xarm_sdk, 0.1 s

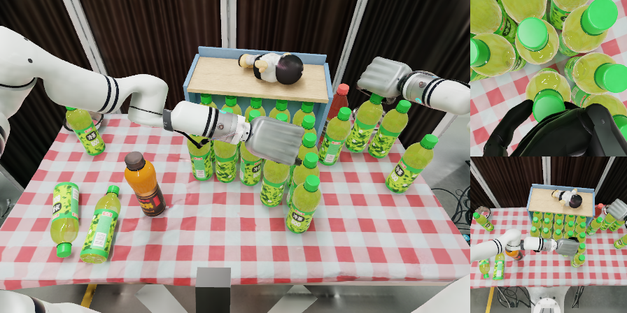R 606 -364 234, 16 -15 -97, 68 73 0, 29, tips -33 98 110, -52 121 132, -44 85 76, -55 85 59, -71 83 44. L 406 -96 215, 21 -8 -97, -35 -94 0, 30, tips 28 97 111, 49 122 134, 51 84 90, 60 82 69, 72 87 49. Camera -20 -15 704, 64 3 -76, 5 -100 0
right.set_servo_cartesian([605.9, -364.2, 233.6, -179.9, 13.0, 137.3])
right.set_gripper_position(236)
right.move_thumb(-33.2, 97.7, 109.8)
right.move_index(-52.0, 121.5, 132.2)
right.move_middle(-44.2, 85.1, 76.3)
right.move_ring(-54.9, 85.2, 59.5)
right.move_little(-71.4, 82.9, 43.8)
left.set_servo_cartesian([405.8, -96.3, 214.5, 179.9, -13.1, -20.2])
left.set_gripper_position(247)
left.move_thumb(27.5, 97.1, 111.5)
left.move_index(49.3, 122.1, 133.9)
left.move_middle(50.9, 84.4, 90.4)
left.move_ring(59.9, 81.9, 68.6)
left.move_little(71.7, 86.7, 49.1)

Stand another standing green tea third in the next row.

right.set_servo_cartesian([606.0, -364.1, 233.8, -179.9, 13.0, 137.3])
right.set_gripper_position(0)
right.move_thumb(-33.3, 97.6, 109.9)
right.move_index(-51.9, 121.4, 132.1)
left.set_servo_cartesian([404.2, -96.5, 212.5, 180.0, -12.8, -20.3])
left.set_gripper_position(0)
left.move_thumb(27.6, 97.0, 111.6)
left.move_index(49.3, 121.8, 133.9)
